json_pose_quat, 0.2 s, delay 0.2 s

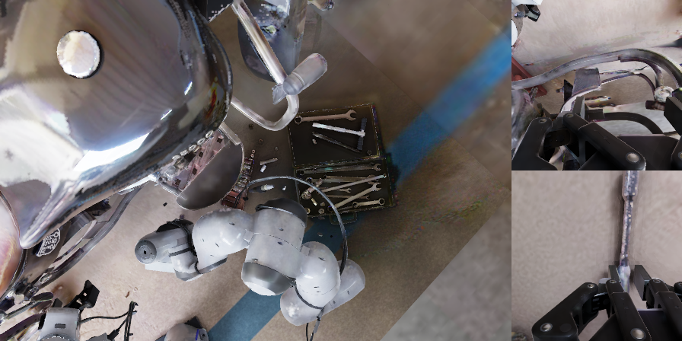R 359 81 -7, 4 -11 -99, 59 81 -7, 25. L 348 323 367, 47 1 -88, -2 100 0, 89. Camera 314 -201 1399, 8 -6 -100, -50 -87 1
{"right": {"position": [0.359, 0.081, -0.007], "rotation": [0.034, 0.308, 0.950, -0.047], "gripper": 0.025}, "left": {"position": [0.348, 0.323, 0.367], "rotation": [0.242, -0.011, 0.970, 0.001], "gripper": 0.089}}

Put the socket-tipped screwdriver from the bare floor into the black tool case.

{"right": {"position": [0.356, 0.080, -0.010], "rotation": [0.027, 0.304, 0.951, -0.046], "gripper": 0.028}}
